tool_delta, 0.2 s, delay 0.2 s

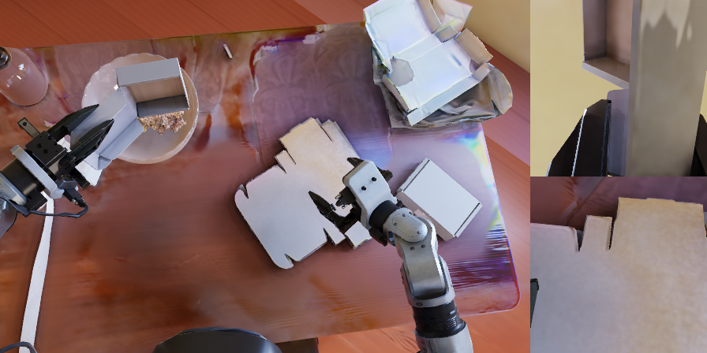R 166 760 165, -53 57 62, 76 0 65, 81. L -171 600 207, 66 16 74, -75 1 67, 20. Camera 858, 7 97 21, 100 -7 0

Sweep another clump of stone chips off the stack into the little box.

R500500500500500500501 L514480491507529474496
